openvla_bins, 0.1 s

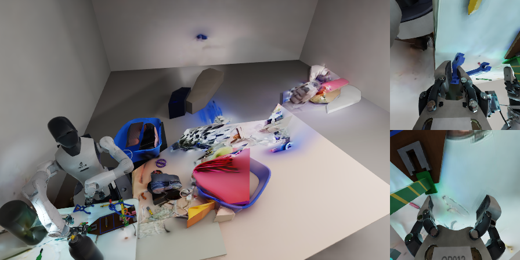R -877 838 1502, 29 68 68, 13 67 -73, 109. L -911 652 1674, -29 84 46, 48 54 -69, 10. Camera 1658, 0 -78 -62

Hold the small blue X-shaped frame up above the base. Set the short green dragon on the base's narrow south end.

130 128 128 128 128 128 223 128 128 128 128 128 128 0
